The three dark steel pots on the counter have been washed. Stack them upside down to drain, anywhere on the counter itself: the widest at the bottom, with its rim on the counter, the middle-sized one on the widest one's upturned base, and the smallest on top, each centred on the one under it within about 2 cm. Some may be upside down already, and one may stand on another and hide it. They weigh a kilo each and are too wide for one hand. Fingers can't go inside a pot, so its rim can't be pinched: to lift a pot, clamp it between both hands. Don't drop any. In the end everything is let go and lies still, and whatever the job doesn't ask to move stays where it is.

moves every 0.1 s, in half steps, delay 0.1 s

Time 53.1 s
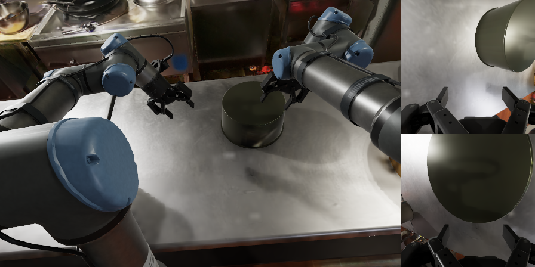C552 R543659401453588487588546496088 L469658399549587496587451501088

R471488490 L474492482503492507500
R471490490504502499500 L472490482503494507500
R471490490 L472490484501494506500
R469490488 L472492484501494506500
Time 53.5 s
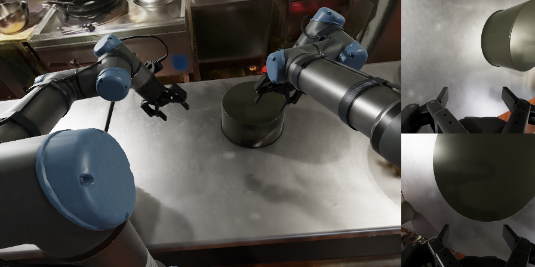C552 R538658399454588488589546496088 L465657396546589499589454504088

R473490490502500498500 L478494485501494506500
R473490490 L478494485501494506500
R473490490 L476492484501494506500
R469490490 L472490484501492506500
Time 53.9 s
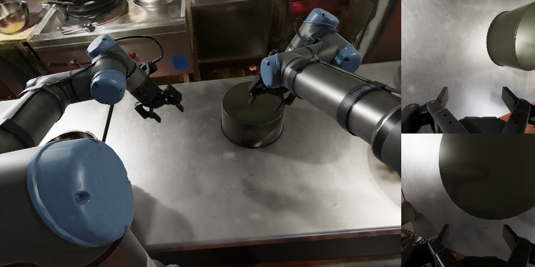C552 R534657397455589489589545496088 L460655393542591501590458507088

R469492490504500501500 L474492482501494506500
R467492489 L474492482501494506500
R469492490 L474492482501494506500
R467490489 L472492482501492506500
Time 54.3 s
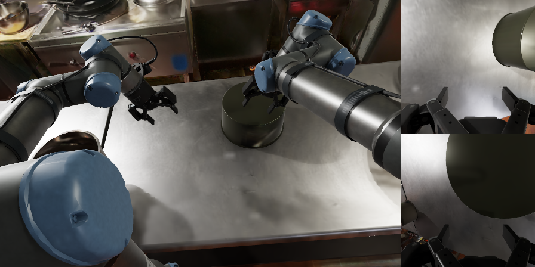C552 R528656395455589490589545497088 L456654390538592504592461510088

R471490490504498501500 L474492484501494506500
R469490490 L474492484501494506500
R469492492504498503500 L474492482501494506500
R467492491 L475494480501494506500
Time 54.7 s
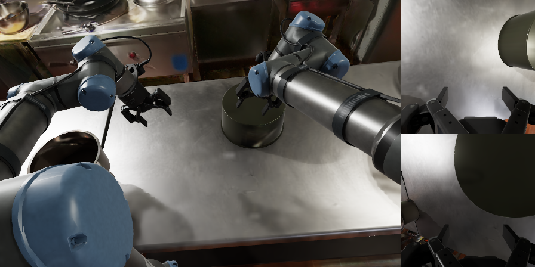C552 R523656393455589491589545498088 L451652387535594506593465513088

R467492489503498505500 L474492482501494506500
R467492489 L472492484499494506500
R467492489 L472492482499494506500
R467492489502498502500 L472494482499494506500
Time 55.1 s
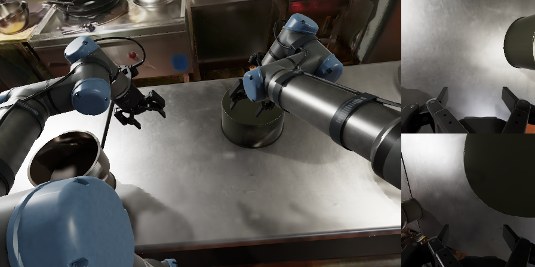C552 R517655392453588491588547500088 L446651383531595507593469517088

R467492489 L475494480501494506500
R467492489503498505500 L474492482499494506500
R465492491503498505500 L474492482499494506500
R467492489505498505500 L472492482499494506500
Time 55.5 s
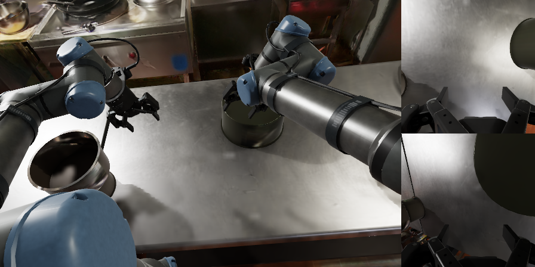C552 R512655390452588492588548501088 L441649380527596508594472520088

R465494489503498505500 L472492482499494506500
R467494489503498505500 L472494482499494506500
R465492491503498505500 L474494482499494506500
R467494491503498505500 L472494482499494506500
